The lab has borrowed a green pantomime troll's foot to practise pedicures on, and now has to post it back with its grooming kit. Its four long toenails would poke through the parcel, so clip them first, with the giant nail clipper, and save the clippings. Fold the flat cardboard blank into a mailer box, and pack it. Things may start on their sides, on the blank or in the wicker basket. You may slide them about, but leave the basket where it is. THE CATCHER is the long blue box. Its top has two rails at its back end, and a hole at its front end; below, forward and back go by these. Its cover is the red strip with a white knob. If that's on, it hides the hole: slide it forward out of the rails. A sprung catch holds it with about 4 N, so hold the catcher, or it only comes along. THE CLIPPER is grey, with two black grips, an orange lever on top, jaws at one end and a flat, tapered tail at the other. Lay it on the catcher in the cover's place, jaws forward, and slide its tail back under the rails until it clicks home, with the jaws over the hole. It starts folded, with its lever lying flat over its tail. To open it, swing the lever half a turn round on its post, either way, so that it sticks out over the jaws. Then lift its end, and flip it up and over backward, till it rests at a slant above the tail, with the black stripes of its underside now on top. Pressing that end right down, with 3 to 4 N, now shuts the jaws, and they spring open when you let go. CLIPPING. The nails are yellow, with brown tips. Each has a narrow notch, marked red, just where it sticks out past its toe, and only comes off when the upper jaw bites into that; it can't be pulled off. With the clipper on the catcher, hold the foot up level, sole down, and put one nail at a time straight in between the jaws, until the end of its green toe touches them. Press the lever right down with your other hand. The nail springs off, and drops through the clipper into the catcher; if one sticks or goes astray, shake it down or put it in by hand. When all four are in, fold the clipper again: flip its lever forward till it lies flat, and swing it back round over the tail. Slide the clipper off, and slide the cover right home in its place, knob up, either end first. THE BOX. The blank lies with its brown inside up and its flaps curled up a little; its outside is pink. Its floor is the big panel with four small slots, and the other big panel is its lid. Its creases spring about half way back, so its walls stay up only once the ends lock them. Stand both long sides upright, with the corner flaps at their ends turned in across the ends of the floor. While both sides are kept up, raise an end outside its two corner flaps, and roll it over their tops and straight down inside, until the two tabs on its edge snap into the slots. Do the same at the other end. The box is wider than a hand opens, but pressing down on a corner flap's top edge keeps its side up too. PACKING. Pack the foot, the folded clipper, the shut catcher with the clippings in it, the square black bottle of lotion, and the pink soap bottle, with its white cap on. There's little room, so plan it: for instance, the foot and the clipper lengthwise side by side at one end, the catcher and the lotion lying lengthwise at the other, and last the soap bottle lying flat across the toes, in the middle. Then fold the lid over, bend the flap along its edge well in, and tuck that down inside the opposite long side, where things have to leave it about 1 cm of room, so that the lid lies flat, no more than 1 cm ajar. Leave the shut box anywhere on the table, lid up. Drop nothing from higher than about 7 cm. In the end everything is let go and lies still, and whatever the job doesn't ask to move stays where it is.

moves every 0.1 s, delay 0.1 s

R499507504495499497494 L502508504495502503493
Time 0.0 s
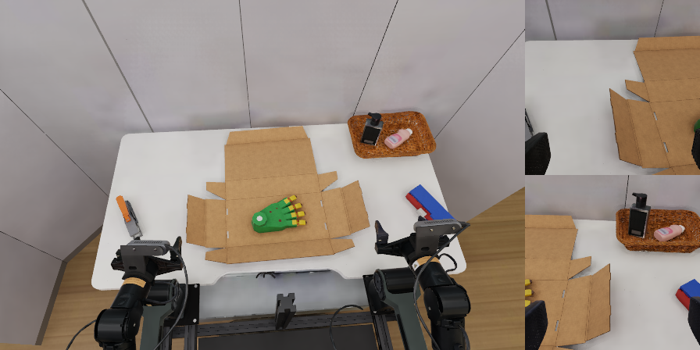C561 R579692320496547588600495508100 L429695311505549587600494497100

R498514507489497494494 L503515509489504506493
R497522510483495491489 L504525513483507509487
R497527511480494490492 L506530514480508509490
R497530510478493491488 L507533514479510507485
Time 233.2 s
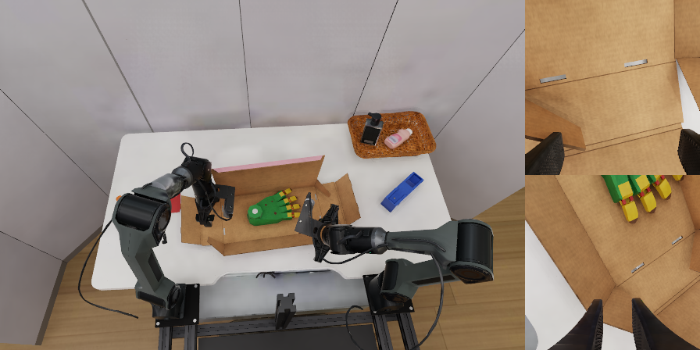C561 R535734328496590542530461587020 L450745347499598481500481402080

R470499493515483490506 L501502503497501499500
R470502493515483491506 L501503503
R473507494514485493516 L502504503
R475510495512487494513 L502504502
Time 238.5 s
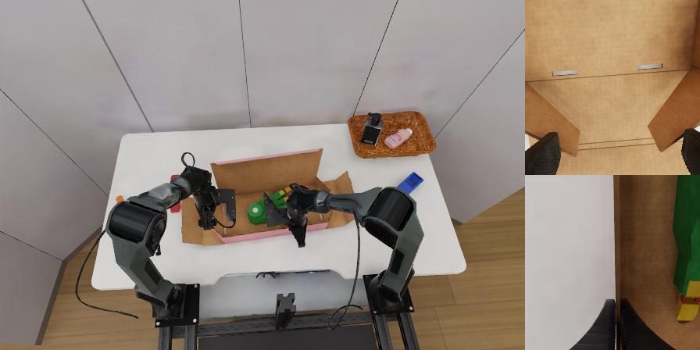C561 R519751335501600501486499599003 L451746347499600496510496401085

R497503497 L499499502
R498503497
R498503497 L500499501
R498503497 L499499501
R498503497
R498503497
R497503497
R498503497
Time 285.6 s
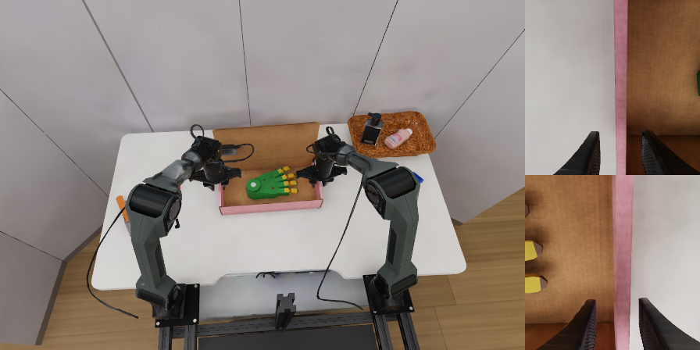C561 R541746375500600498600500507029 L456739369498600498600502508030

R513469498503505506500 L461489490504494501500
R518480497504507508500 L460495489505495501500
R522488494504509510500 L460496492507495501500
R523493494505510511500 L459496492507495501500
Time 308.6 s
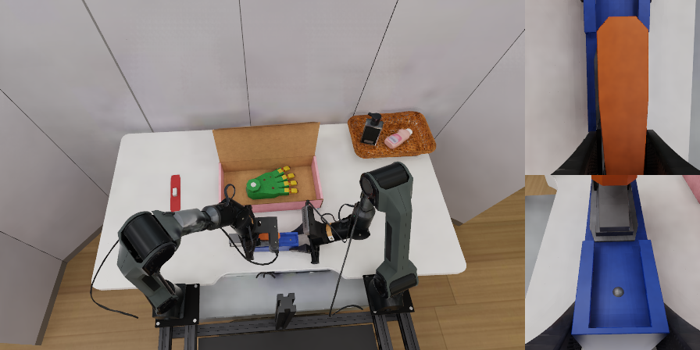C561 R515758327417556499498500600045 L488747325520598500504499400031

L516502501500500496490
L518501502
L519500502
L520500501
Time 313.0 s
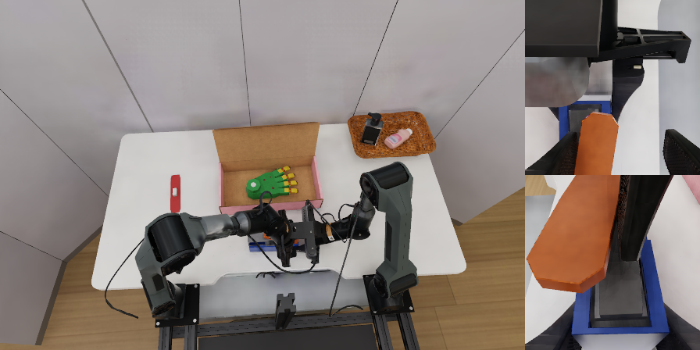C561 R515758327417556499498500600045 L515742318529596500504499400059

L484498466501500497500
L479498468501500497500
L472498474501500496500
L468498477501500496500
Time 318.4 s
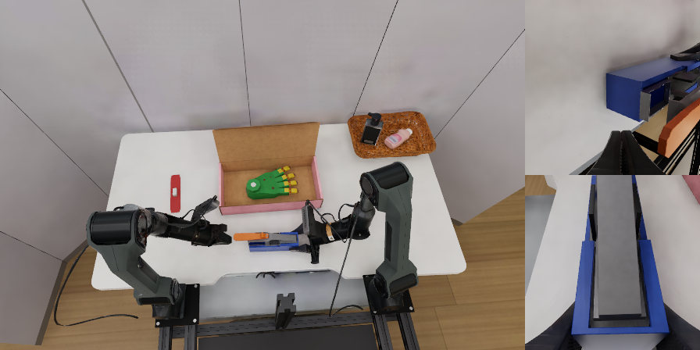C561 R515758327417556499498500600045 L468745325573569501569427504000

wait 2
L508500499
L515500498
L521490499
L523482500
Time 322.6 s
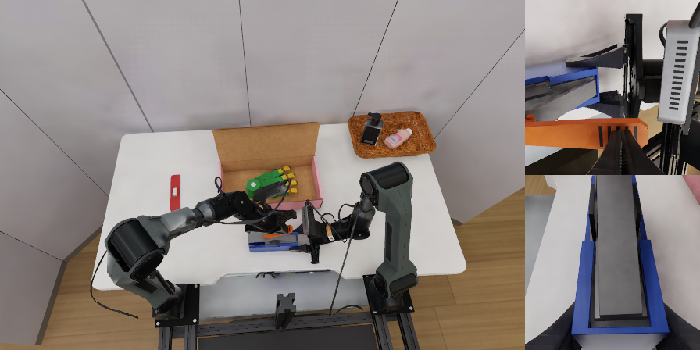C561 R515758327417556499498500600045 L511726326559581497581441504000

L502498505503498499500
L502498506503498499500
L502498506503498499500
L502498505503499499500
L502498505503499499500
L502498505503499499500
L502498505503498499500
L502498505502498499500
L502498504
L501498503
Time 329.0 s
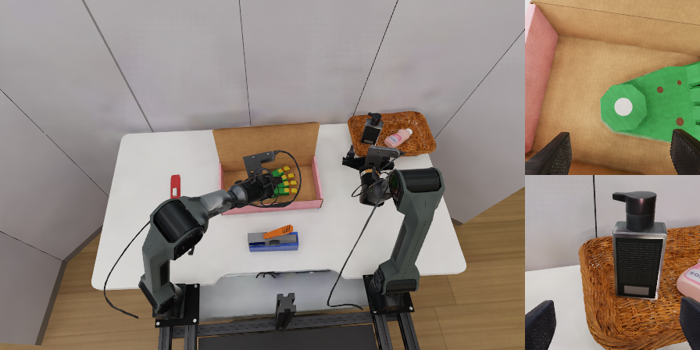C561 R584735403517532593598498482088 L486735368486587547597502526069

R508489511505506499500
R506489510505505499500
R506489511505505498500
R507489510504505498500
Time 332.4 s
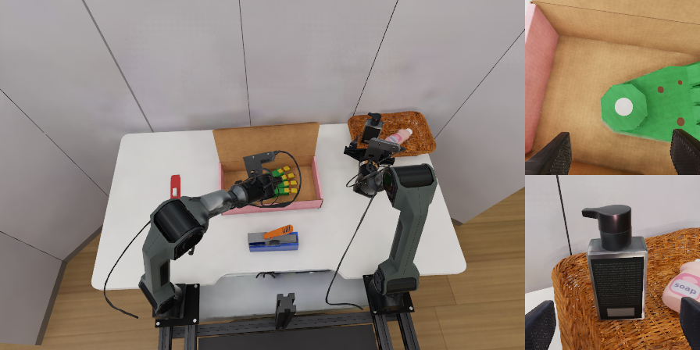C561 R589734411530529591595499469088 L486736368485587546597503526069

R514498532498503496500 L501524515
R515499527498503496500 L503520514
R515500522499502497500 L503516514501499497500
R513500519 L504513514502499497500
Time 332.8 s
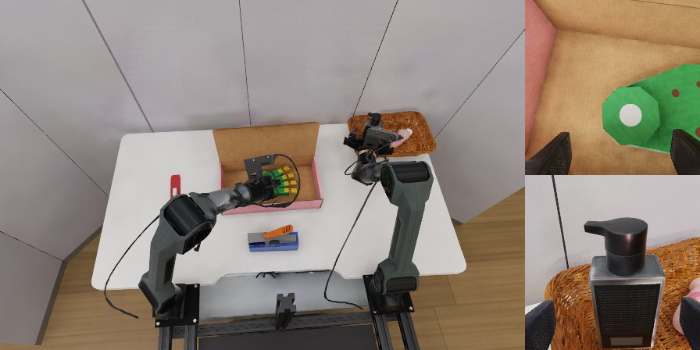C561 R591735420532531590595496468088 L485744371482588545596506527069

R512500518 L504512513502499497500
R511498515 L504510512501500497500
R508496511 L503506510
R507495509502501498500 L503504509
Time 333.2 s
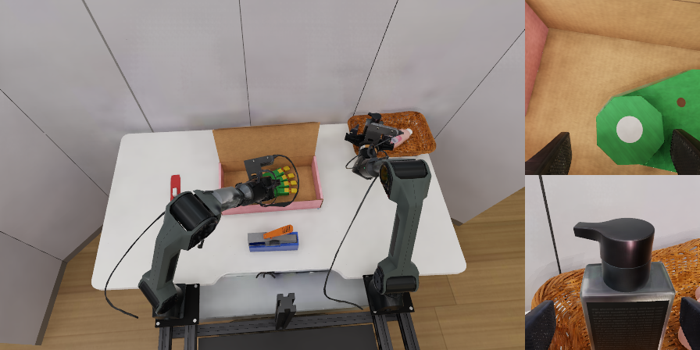C561 R593738425533533589594495467088 L484748373482587545596505528069

R507495509502501498500 L504504508
R508495510502501498500 L504504508
R509495509 L504505508
R509495509 L504504508
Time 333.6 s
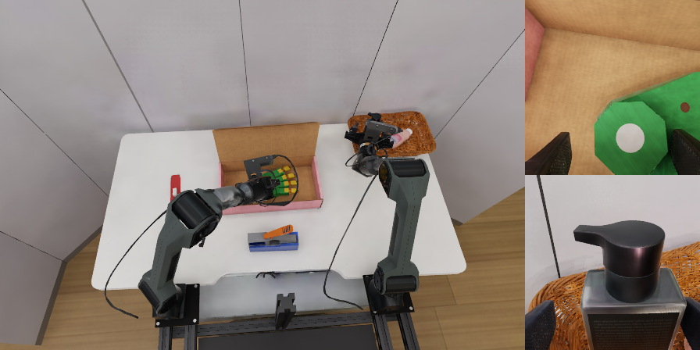C561 R593739428533532589594495467088 L484750374483588545596505527069

R508494507 L504503508
R507494505 L504501507
R506493503 L503500505
R506493502 L503499505
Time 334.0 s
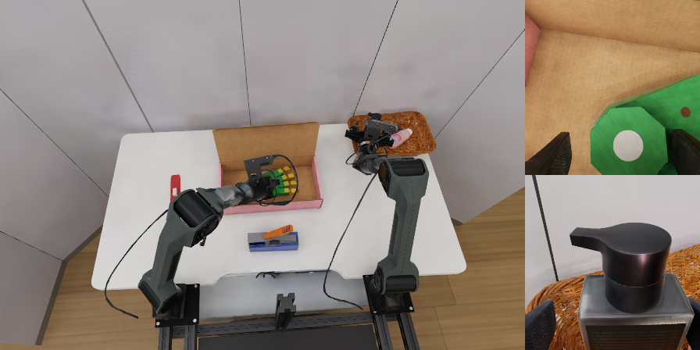C561 R594739430533533589594495467088 L484751375483588545596505527069

R506493501 L503500504
R506493502502501498500 L503500504
R506493502 L503499504
R506493501 L503499504
R506492501 L503500504
R506492501 L503500504
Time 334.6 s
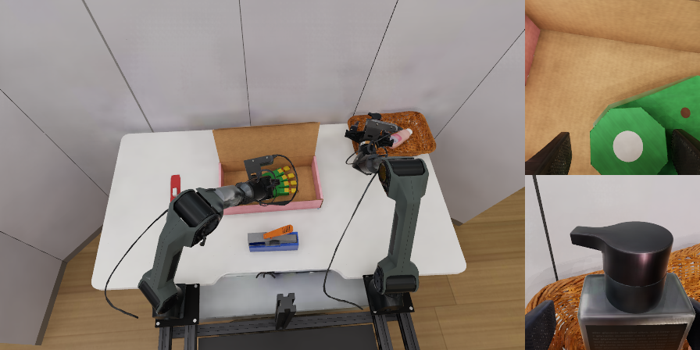C561 R594739430533533589594494467088 L484751375483587545596505527069

R506492501 L503499504
R506492501 L503499504
R506492501 L503499504
R505492501 L503500504
R504493502 L503499504
R503493502 L502499504
R502493502 L502499503
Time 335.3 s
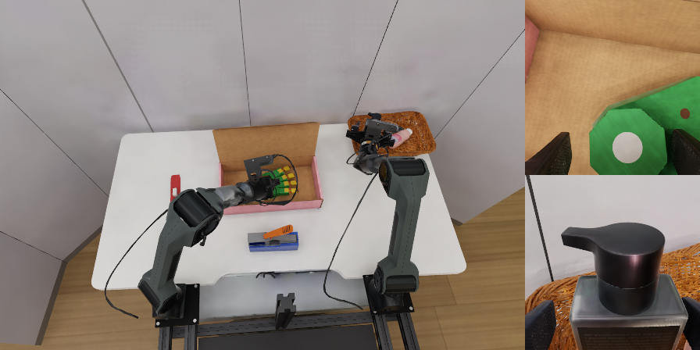C561 R595739430533533588594494467088 L484752375483588545596504527069

R501494501 L502499503
R501494501 L503499503
R501494501 L503500503
R500494501 L503500503
R500494501 L502499503
R501495501 L502499503
R500495501 L502499503
R500495501 L502499503
R500495501 L503499503
R500495501 L503499502
R500495501 L502500501
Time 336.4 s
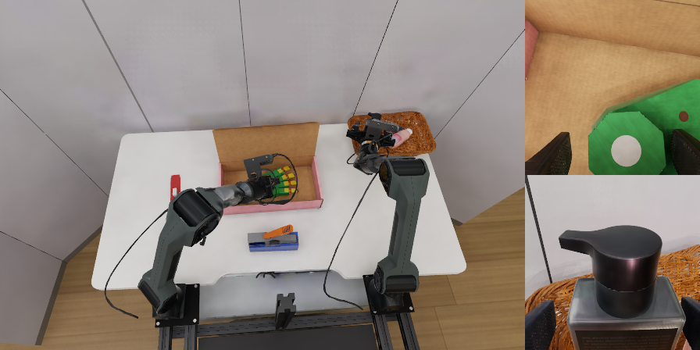C561 R596739430534532589594494467088 L485751376484587546596503528069

R500496501
R500497501
hold
hold
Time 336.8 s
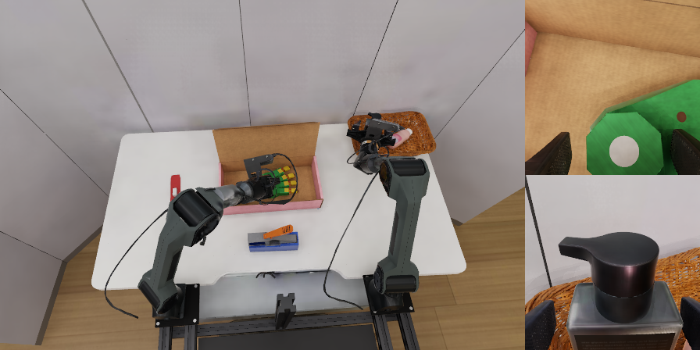C561 R596738430534531589594494466088 L485751376484587546596503527069

hold
R501500500500500500460 L500500501501500500460
R502502499500500500460 L500500501501500500460
R502502499500500500460 L500500500500500500460
R502502499500499500460 L499502498499500501460
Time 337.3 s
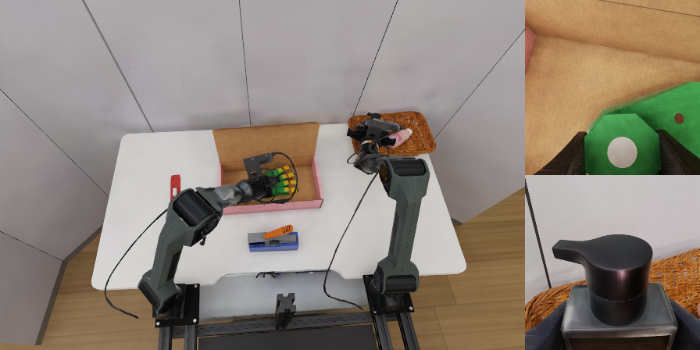C561 R596738430534531589594494466060 L485751377485587547596501528046

R501502499500499500460 L499501498499500501460
R501502499500500500460 L499501498499500501460
R500502499 L500501498
R499502499 L500501499
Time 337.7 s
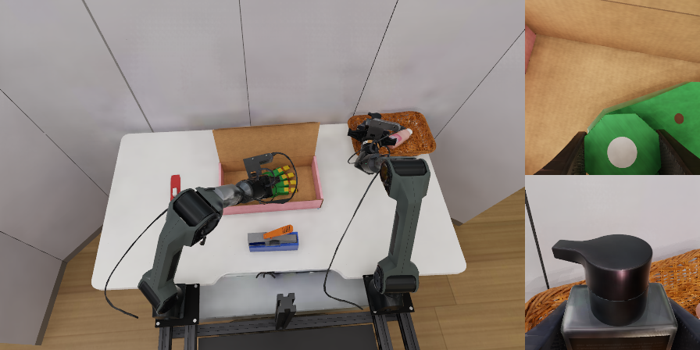C561 R597738430534531589594493466060 L485751377485587547596502528046

R499502499
R499502499 L500501498
R500502499 L499501498
R500502499 L499502498
R500502499 L499502498
R500502499 L500501498
R500502499 L499501498
R500502499 L499502498
R500502499 L499502498
L500501498
L499501498
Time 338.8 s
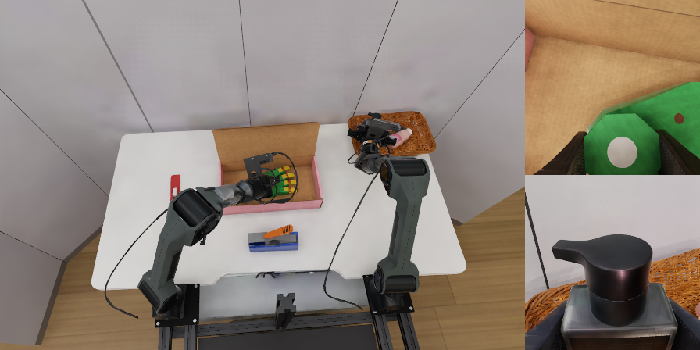C561 R597738430534530589594494466060 L485751377485587547596502528046

L499502498
L500502498
L499501498
L499501498
L499502498
L499501498
L499501498
L500502498
R499492499 L499492497
R499484498 L498482496
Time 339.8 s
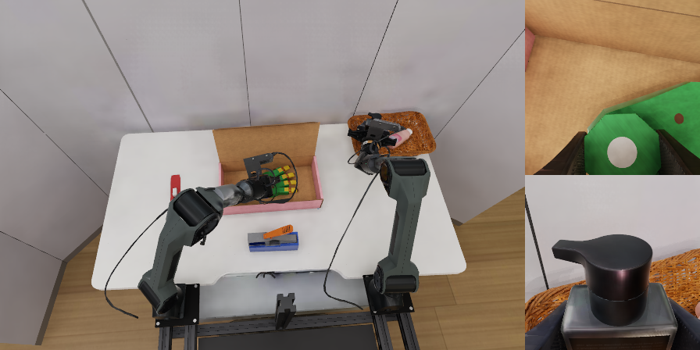C561 R597738430534530589594494466060 L485751377485587547596502528046

R500467497 L496464495
R501450497 L495446494
R497447493501498503490 L495441494
R491455488500496506490 L495444494
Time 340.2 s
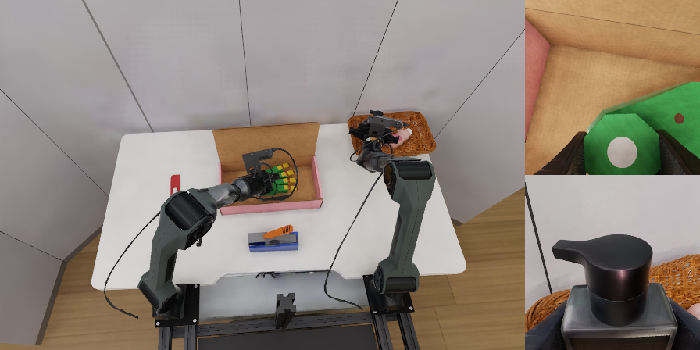C561 R596731428533533588594493467060 L484741376484587546596503527046

R487466484498495508490 L494449493501499499490
R488478488498496507490 L495463494
R486482486498495508490 L495463493
R483483482498494510490 L495460492501500499490
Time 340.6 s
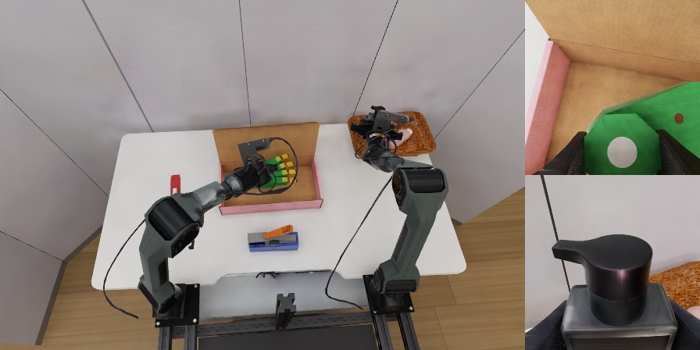C561 R593722423527538589596499472060 L482727375484587547596502528046

R478483478497492512490 L493454491502500498490
R483484485498494509490 L495462492
R481483483497494509490 L494463490
R478482478496493509490 L492461488501500498490
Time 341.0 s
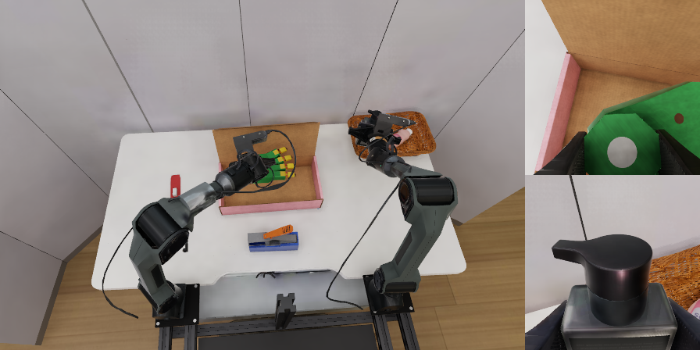C561 R587720417516545588597508478060 L480715373485586549596501528046

R475481474495492511490 L490458487
R472481471494492511490 L485462483
R471482470493492510490 L480469479
R469482468493492509490 L477475476
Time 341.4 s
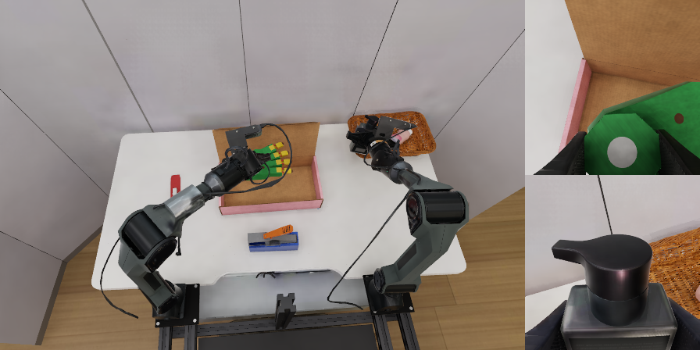C561 R580717407504553585597518484060 L477704370485586550596500528046

R468483468492492508490 L471484473
R468483468492492507490 L467492470
R468483468492493507490 L465496468
R477486478494495505490 L475497477
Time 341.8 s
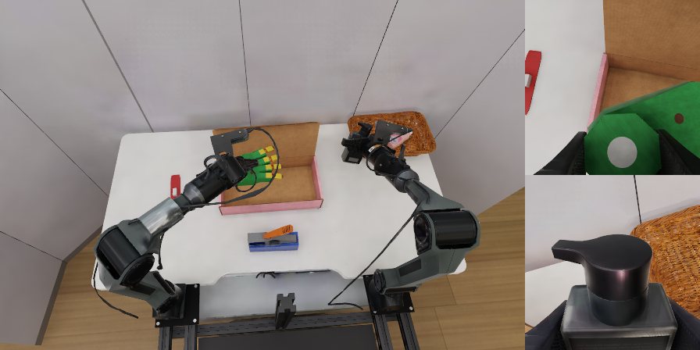C561 R571713396492561579596525491060 L468699361486585550596500528046

R478487478494496503490 L476498478499499500490
R476487476494495502490 L472498475
R472484472493494502490 L466499470498499500490
R478486478495495502490 L473499476
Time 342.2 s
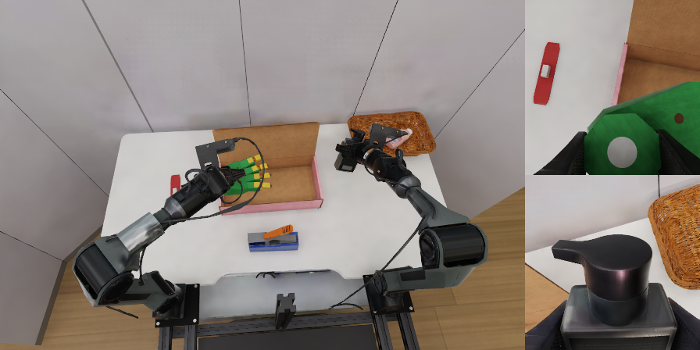C561 R564711388486567573596527494060 L459698354486586550596500528046

R477488483493495500490 L474499476
R473487486492495499490 L472500474500500499490
R468484487491494499490 L467500470501499499490
R476485491494495500490 L474500476
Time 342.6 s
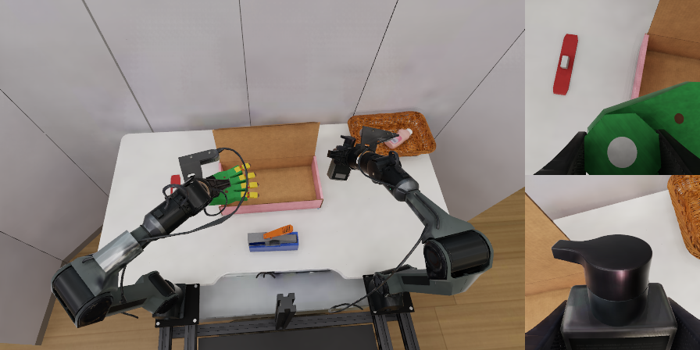C561 R556710381482575564597526497060 L451697346486586550596499529046

R473487496493495498490 L474503476502499500490
R467490500490494497490 L471507474504500500490
R463491502489494496490 L469508473505499499490
R461493505488494495490 L474514478500499501490
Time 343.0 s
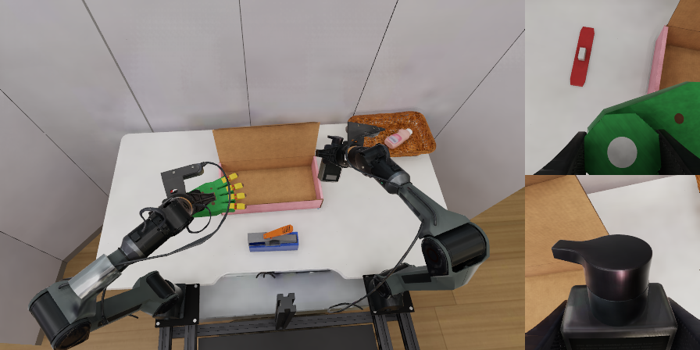C561 R546707380480581555597523501060 L442699337486584552596497529046

R459495506487495493490 L479519482495499502490
R459495507487495493490 L482523485491500503490
R461498505488497493490 L487532486493500502490
R463500504490498493490 L492538489496501500490
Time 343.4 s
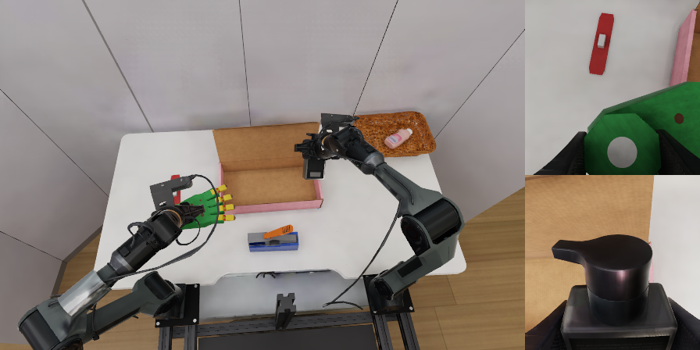C561 R532707382484589542599516505060 L434705331483586548595501531046

R463502503491499492490 L496542492
R476500501494499494490 L499528496
R481506498495500495490 L499528497
R482513497496500495490 L498531498
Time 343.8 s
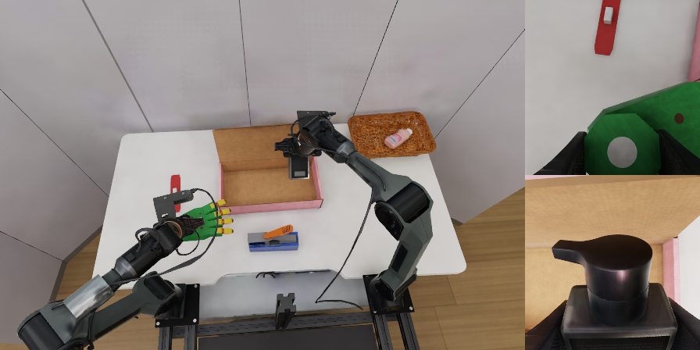C561 R521710383490594534599508506060 L432718328483588545595503530046

R479517497496501494490 L497537498
R485511497497501496490 L499525499
R490512495498501496490 L505519501
R493512495499500497490 L510517501
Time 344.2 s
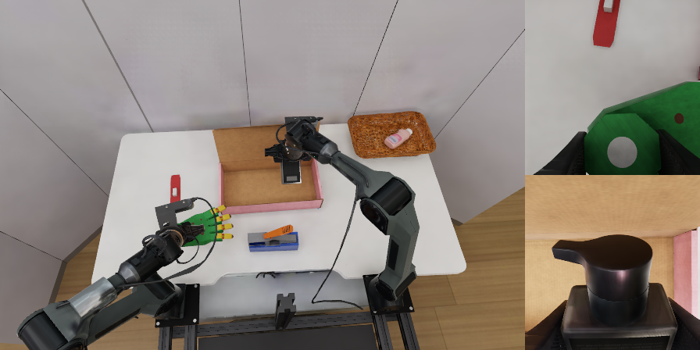C561 R515717383495595530600503506060 L431727327484587546595501531046

R493514495 L511518500
R493514495500500498490 L510516499
R494511496 L508513499
R494508497500500498490 L508511500
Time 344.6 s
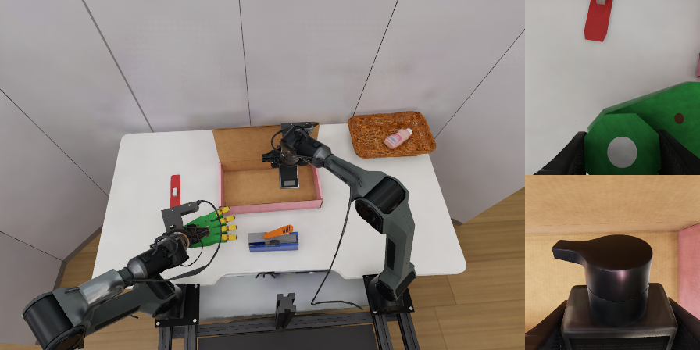C561 R514723381498596529600500506060 L434732327485587547595500531046

R495505497 L508509500
R495504497 L508507500
R496504497 L507507499
R496504498 L506507499
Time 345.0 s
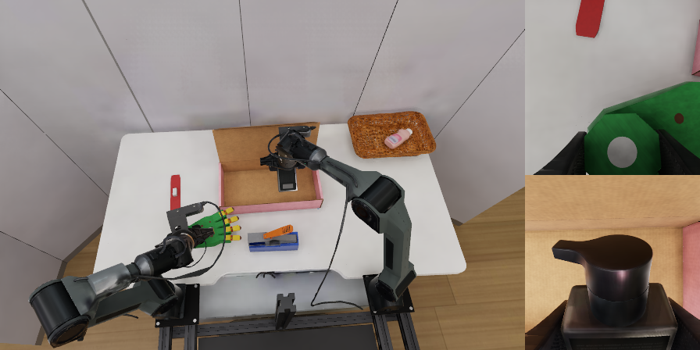C561 R513726381500596529600499506060 L437735327485587547595500531046

R496504498501499499490 L506507499
R496501498 L504505499
R497498498 L502503499
R498497498 L500502499
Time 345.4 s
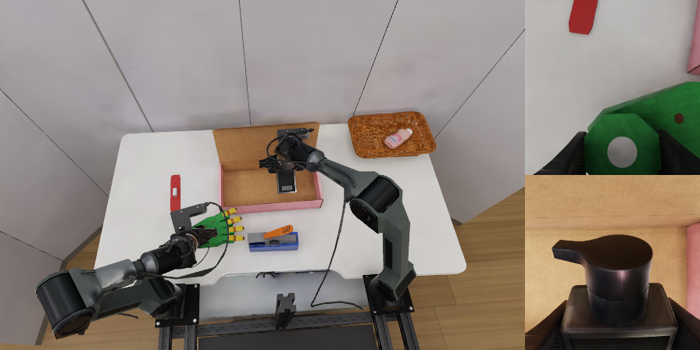C561 R512728381500596529600498506060 L439736327485587547595499531046

R499496498 L499502499
R499496498 L499502499
R499496498 L499501499
R498495498 L499502498
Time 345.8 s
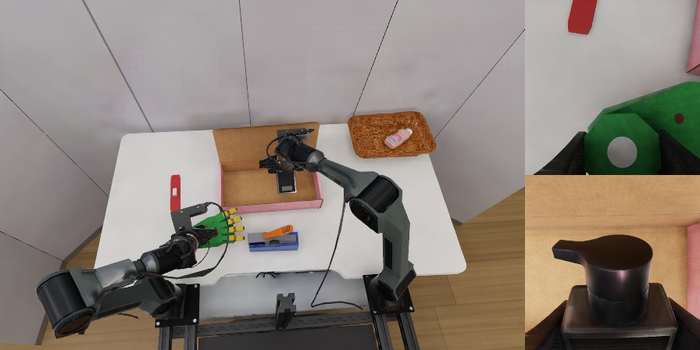C561 R512729380500596529600498506060 L439736328485587547595499531046

R498495499 L499502498
R498495499 L499502498
R498495499 L498502499
R499495499 L498502499
R498495499 L498501499
R499495499
R499495499
R499495499
R499495499
R499495499
R500495499
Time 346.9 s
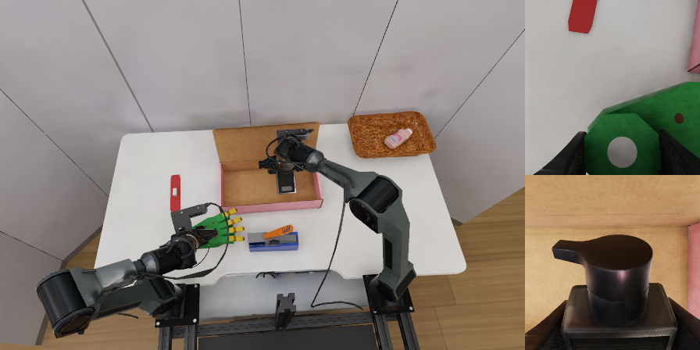C561 R512729380500596529600498507060 L439737327485587547595500531046

R500496500
R501496500
R501496500
R501496500
R501496500
R501496500
R501496500
R500497500
R500498500
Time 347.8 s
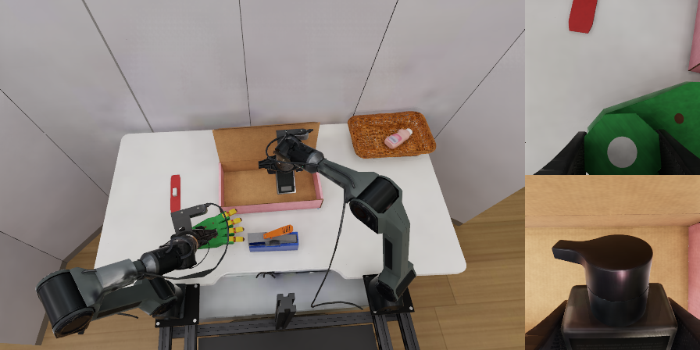C561 R512728380500596530600498507060 L439737327485587547595500530046

hold
hold
hold
hold
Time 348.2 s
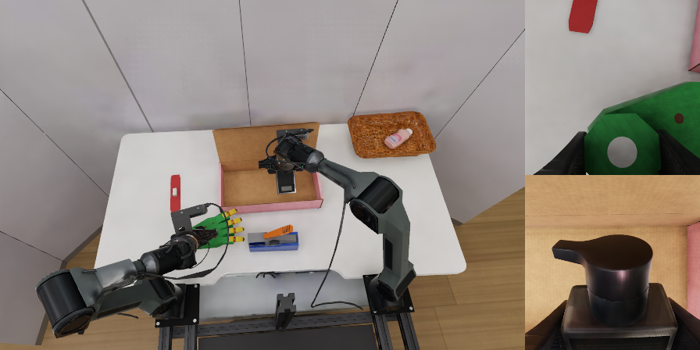C561 R512728380500596529600498507060 L439737327485587547595500530046

R500503502
R500506504
R500512505
R499518506
R500528505
R501536504
R502542502
R502544502
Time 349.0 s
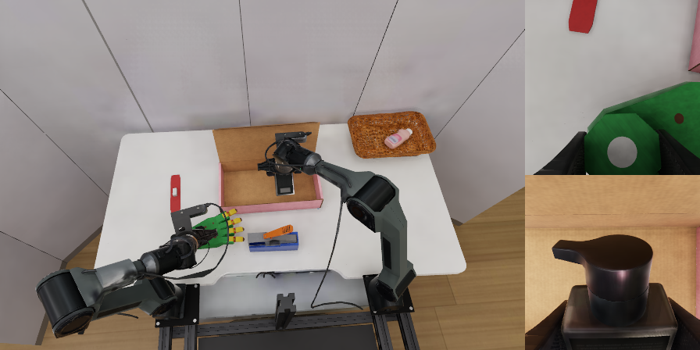C561 R511734381500595530600498507060 L439737327485587547595500530046

R502542502
R502539502
R503532502499501500507
R503527502
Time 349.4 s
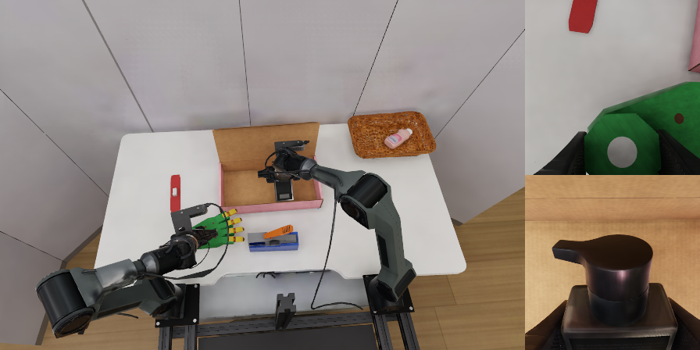C561 R511745381500595530600497507060 L439737327485587547595500530046

R503522503
R503521504
R503520504
R503519505
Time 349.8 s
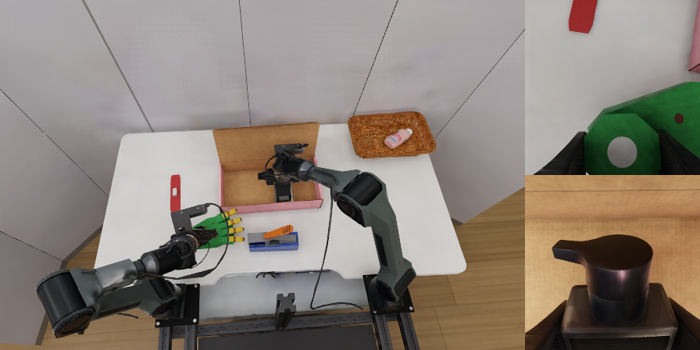C561 R510750381501595530600497507060 L439737327485587547595500530046

R503518506
R503519506
R503522506
R503525506
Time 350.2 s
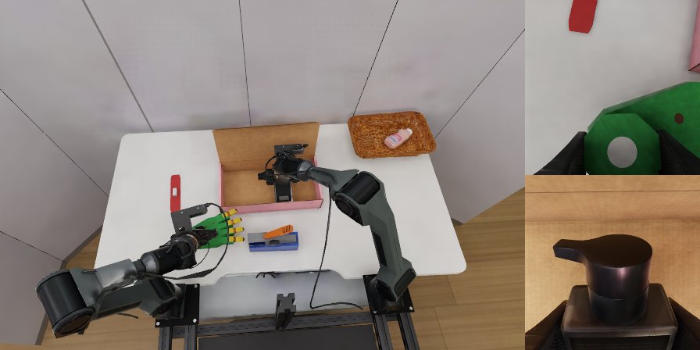C561 R511751383501595530600497507061 L439737327485587547595500530046

R503525504499500500508
R503526502
R503524501
R504524500
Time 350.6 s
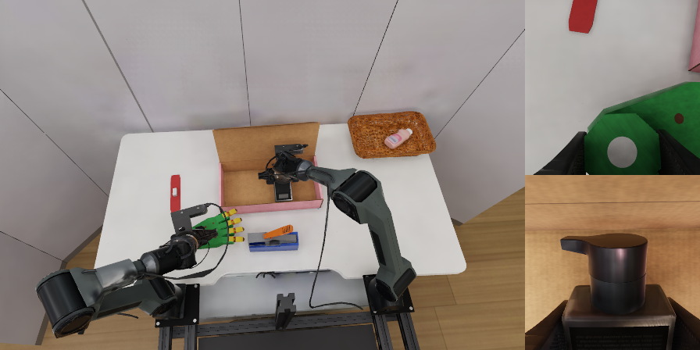C561 R510755385499595531600498506061 L439737327485587547595500530046

R505523499
R505523498
R505520497
R505518496
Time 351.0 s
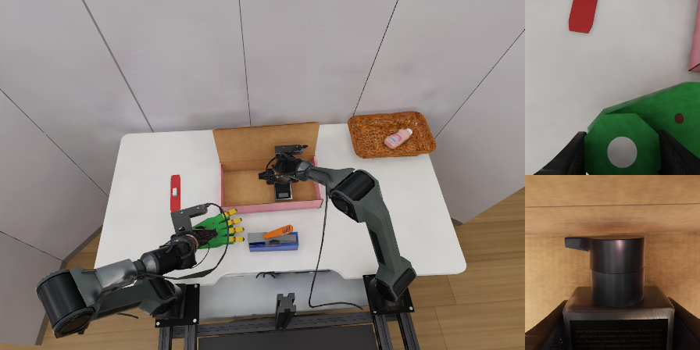C561 R510757386499595532600499506061 L439737327485587547595500530046

R505516496497500499500
R505516496
R505515496
R505515496
R505515496
R505515495
R505515496
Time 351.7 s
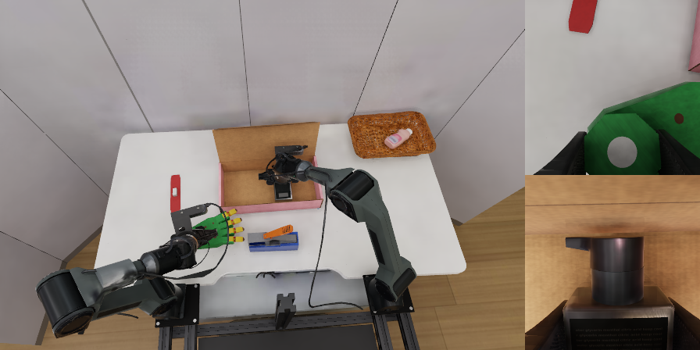C561 R510758386499595532600499506061 L439737327485587547595500530046

R504513495
R504512495
R504512495
R505512495
